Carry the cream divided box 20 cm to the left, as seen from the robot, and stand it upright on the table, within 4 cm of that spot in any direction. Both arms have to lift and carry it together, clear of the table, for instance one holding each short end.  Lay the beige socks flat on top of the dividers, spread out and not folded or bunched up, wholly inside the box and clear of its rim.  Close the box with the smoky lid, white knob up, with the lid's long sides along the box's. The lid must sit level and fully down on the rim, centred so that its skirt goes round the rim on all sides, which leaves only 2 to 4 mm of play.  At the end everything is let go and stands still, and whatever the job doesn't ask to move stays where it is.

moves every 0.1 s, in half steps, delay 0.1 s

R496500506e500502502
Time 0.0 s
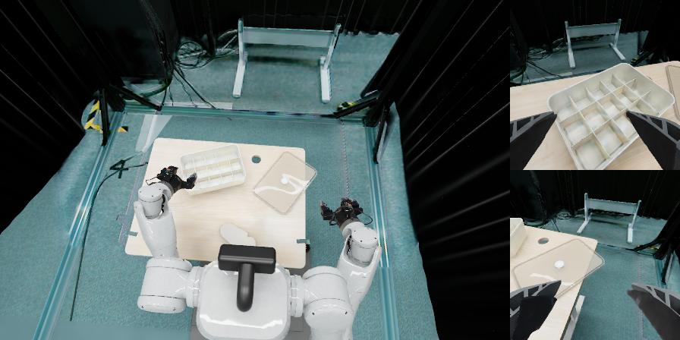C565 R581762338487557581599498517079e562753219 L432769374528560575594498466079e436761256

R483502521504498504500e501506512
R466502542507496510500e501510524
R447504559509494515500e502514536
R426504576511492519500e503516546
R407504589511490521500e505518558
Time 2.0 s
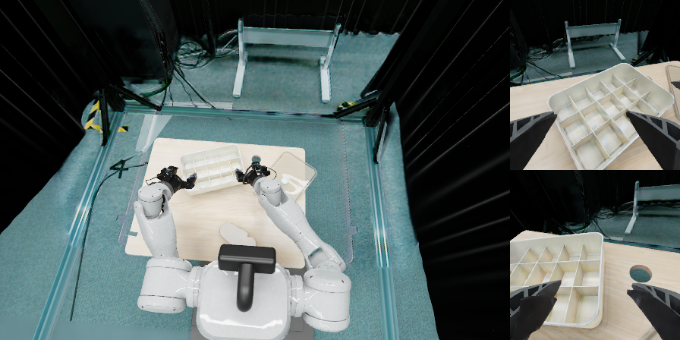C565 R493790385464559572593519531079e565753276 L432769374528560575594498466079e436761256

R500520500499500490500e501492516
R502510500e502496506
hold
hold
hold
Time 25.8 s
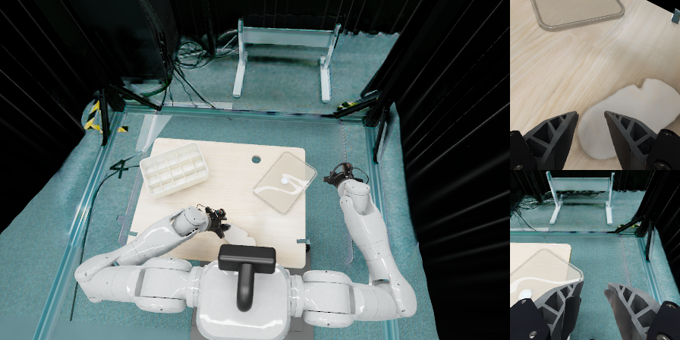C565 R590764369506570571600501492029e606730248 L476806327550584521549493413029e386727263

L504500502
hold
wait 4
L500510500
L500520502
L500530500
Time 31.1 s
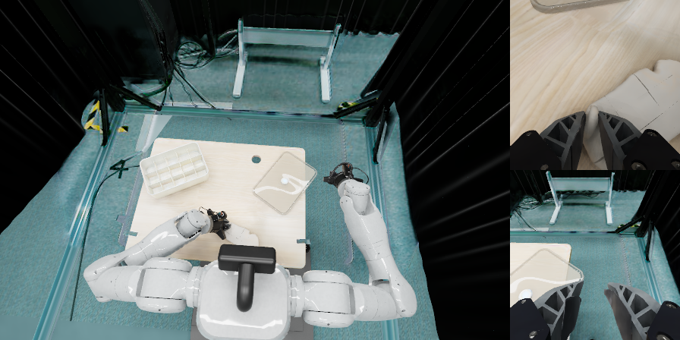C565 R590764368506570571600501492029e606730248 L476816328550584522549494413011e389731263

L500464502500492500490
L501438512500488498490
L503418522504486496490
L503406526506484498490
L503398524504480498490
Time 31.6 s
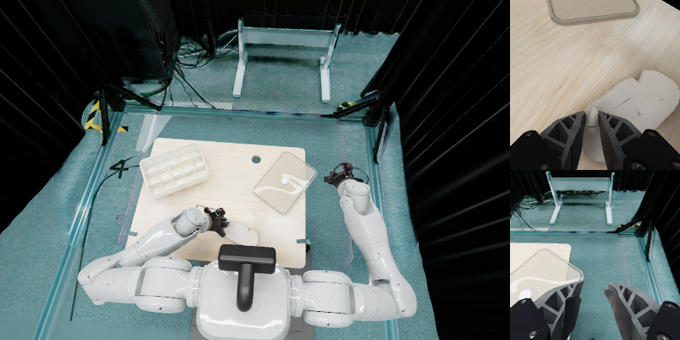C565 R590764368506570571600501492029e606730248 L474804329546585526560493420011e387729262

L502394530504480496490e488480501
L500396532504480496490e489482509
L493396548506480498490
L495392560508478496490
L489396580508474496490
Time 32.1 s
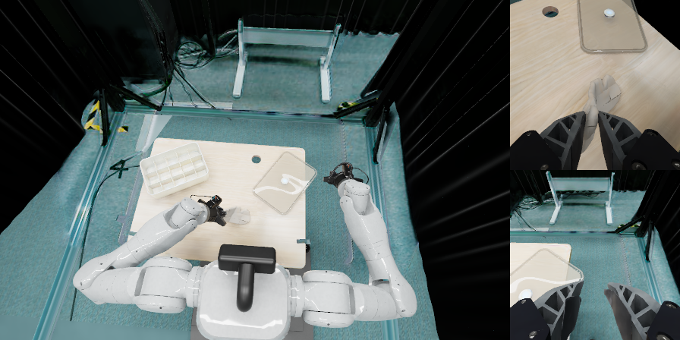C565 R590764368506570571600501492029e606730248 L472778338539585535576491436011e386726266

L481402591508476500490e494464574
L478408597508476500490e500468574
L478410601508474500490
L481430589506478498490
L488448577506482496490e509478551
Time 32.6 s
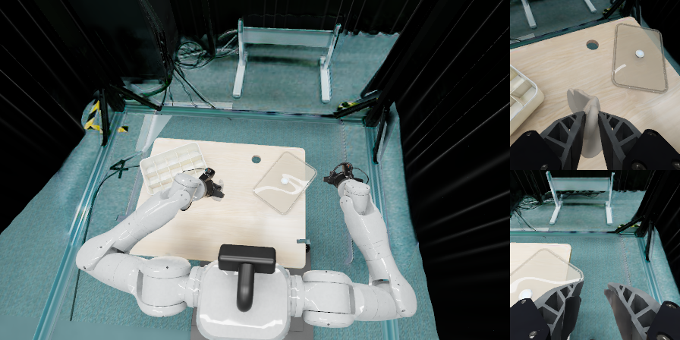C565 R590764368506570571600501492029e606730248 L466761358531585544587493452011e387722279

L486458569502484498490e505470548
L487468547502490500490
L489476551504488498490
L489484561502484498490
L486482569502482498490e512478539
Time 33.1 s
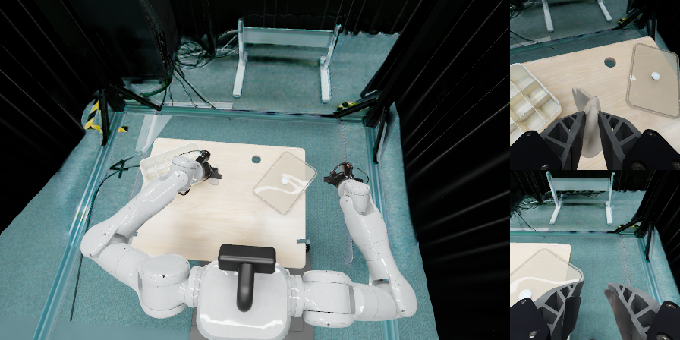C565 R590764368506570571600501492029e606730248 L462756372524585547593494463011e390719289

L486488569502484498490e510472539
L482494573504484500490
L486496569504484498490
L486496569502484496490
L484496573502482498490e520480537
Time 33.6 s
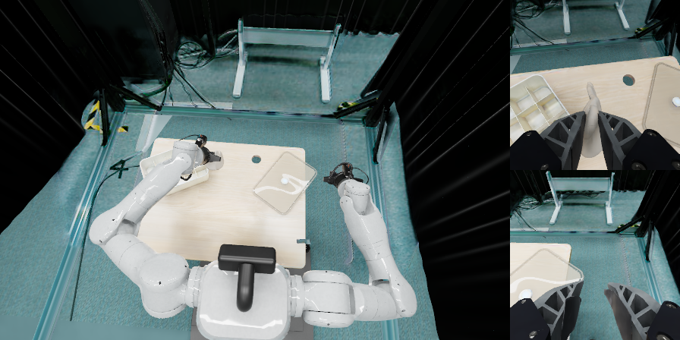C565 R590764368506570571600501492029e606730248 L457757390518584551597494477011e395717298

L484496569502484498490e518472537
L478498567502482498490
L472506567502478498490
L475508557502480498490
L466516538502490498490e500484508
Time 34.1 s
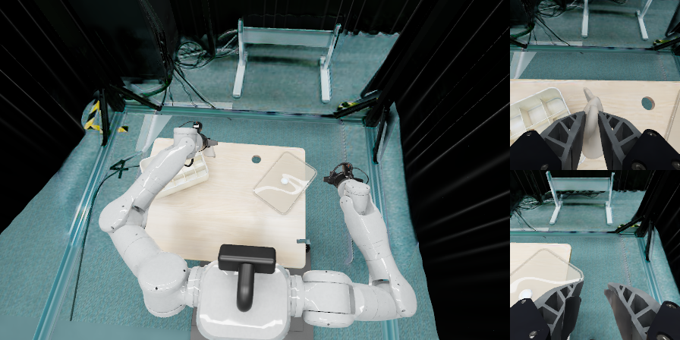C565 R590764368506570571600501492029e606730248 L450760405509584553600494493011e400715304

L456526526e484478495
L463516514
L468518498
L463526490
L467524490
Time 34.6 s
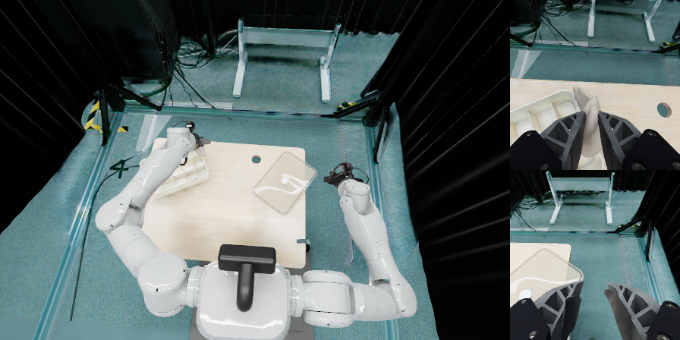C565 R590764368506570571600501492029e606730248 L439768407508584553600494494011e397713303

L473522488e477484481
L463526488e471482474
L465518490
L469518488
L461524486
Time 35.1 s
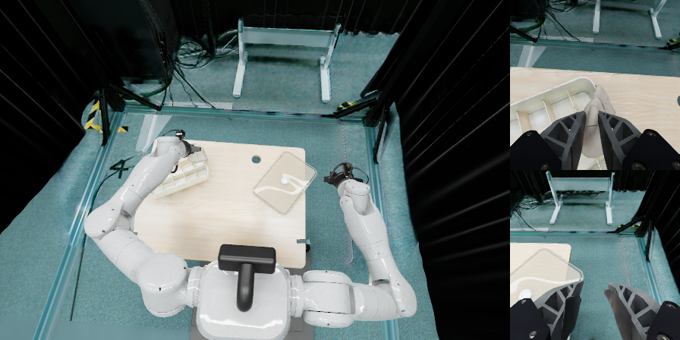C565 R590764368506570571600501492029e606730248 L431775403509584553600493494011e392711297

L465518490
L467518488
L459522486
L465518488
L467518490
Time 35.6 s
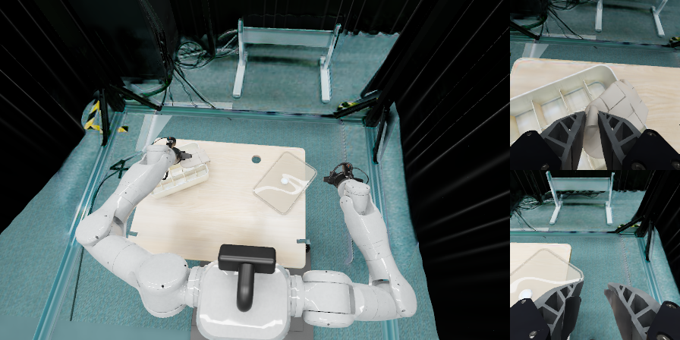C565 R590764368506570571600501492029e606730248 L419782399508585553600494495011e388710291

L457522488
L463518488
L467518488
L461522488
L465516490
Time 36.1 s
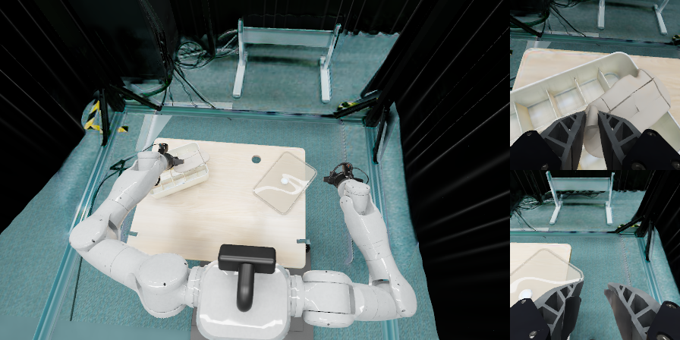C565 R590764368506570571600501492029e606730248 L409788395509584553600493494011e385709287

L469516490
L461522490
L443534481
L449530483
L470518492
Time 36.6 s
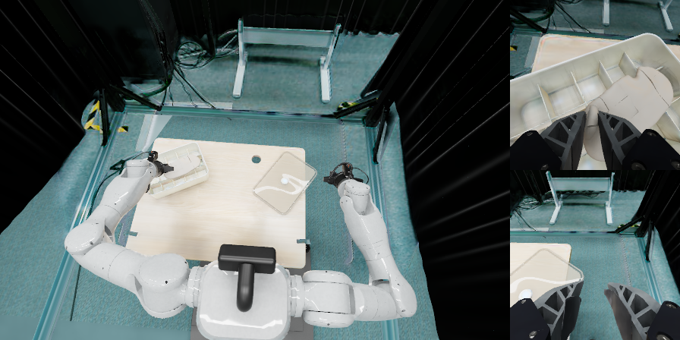C565 R590764368506570571600501492029e606730248 L397796390509584553600493494011e383709284

L476512497
L478510497
L476512495
L482508497
L490502501
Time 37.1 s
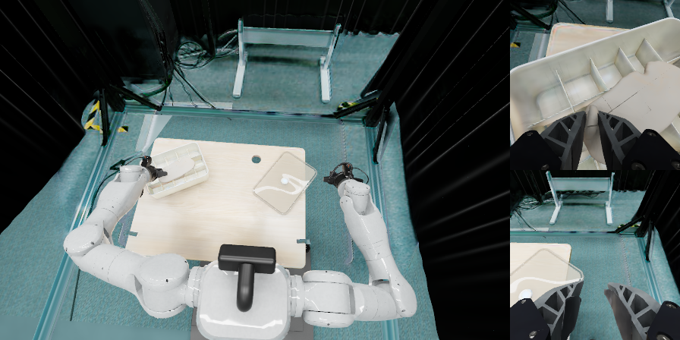C565 R590764368506570571600501492029e606730248 L391801388509584553600493495011e383709282

L492500502
L494500504
L494502502
L496500504
L496500504
